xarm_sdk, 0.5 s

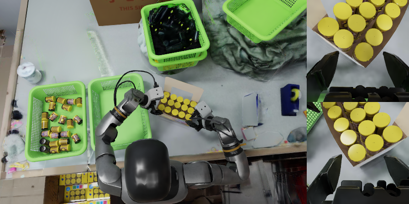R 245 -197 92, 47 46 -76, 57 -81 -14, 69. L 313 -53 91, -2 -63 -77, -98 -14 14, 69. Camera -21 -8 1009, 36 -2 -93, -9 -100 -1
right.set_servo_cartesian([244.9, -197.3, 91.6, -169.4, -39.6, 28.1])
right.set_gripper_position(718)
left.set_servo_cartesian([312.9, -53.4, 91.2, 169.9, -38.2, -75.8])
left.set_gripper_position(716)

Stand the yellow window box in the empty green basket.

right.set_servo_cartesian([247.4, -178.7, 93.5, -168.5, -40.8, 28.8])
right.set_gripper_position(730)
left.set_servo_cartesian([303.2, -69.2, 88.9, 169.6, -38.5, -78.3])
left.set_gripper_position(726)
